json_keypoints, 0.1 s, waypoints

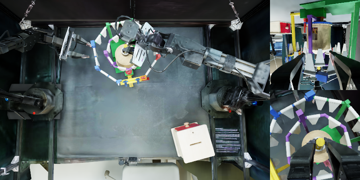R 208 26 252, 24 66 -71, 94 -34 0, 15. L 232 206 141, -21 -91 -35, 98 -21 -4, 46. Camera -20 6 857, 9 -2 -100, -1 -100 2
{"right": {"points": [179.7, -53.4, 337.5, 191.6, 32.2, 252.4, 224.5, 20.4, 252.3]}, "left": {"points": [257.3, 315.0, 183.5, 264.2, 198.7, 139.8, 199.5, 212.7, 142.5]}}

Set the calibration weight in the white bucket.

{"right": {"points": [180.2, -52.4, 326.0, 198.8, 31.3, 241.4, 217.7, 24.6, 241.3]}, "left": {"points": [257.7, 314.7, 183.8, 265.2, 198.3, 139.9, 199.5, 212.3, 143.1]}}
